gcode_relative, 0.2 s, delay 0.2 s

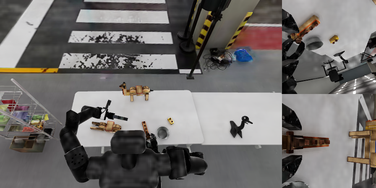R 316 -144 50, 85 20 -49, 23 -97 0, 54. L 428 50 188, -12 -94 -33, -42 -25 87, 58. Camera -94 -38 1429, 53 -4 -85, -4 -100 2

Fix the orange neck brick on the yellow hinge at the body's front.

T1 G91 G1 X-8.5 Y-2.3 Z17.3 A-0.4 B1.3 C-0.1 S55.6
T2 G91 G1 X0.0 Y0.0 Z0.0 A0.0 B0.0 C0.0 S58.5
